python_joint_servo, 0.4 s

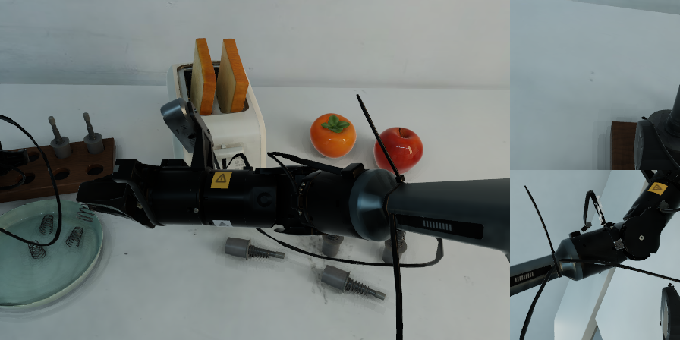R joints 42 122 -83 -61 -43 108, 337 189 175, 17 97 -17, 39 -22 -89, 15. L joints 16 124 -66 0 -33 -3, 547 444 58, 89 25 -37, 26 -96 -1, 26. Camera 19 29 507, 73 -2 -68, -1 -100 2
right.servo_j([0.728, 2.130, -1.443, -1.059, -0.747, 1.893])
right.gripper.move(0.015)
left.servo_j([0.278, 2.169, -1.158, 0.006, -0.576, -0.054])
left.gripper.move(0.026)

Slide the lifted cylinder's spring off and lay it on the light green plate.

right.gripper.move(0.010)
left.servo_j([0.287, 2.204, -1.169, 0.026, -0.622, -0.067])
left.gripper.move(0.000)
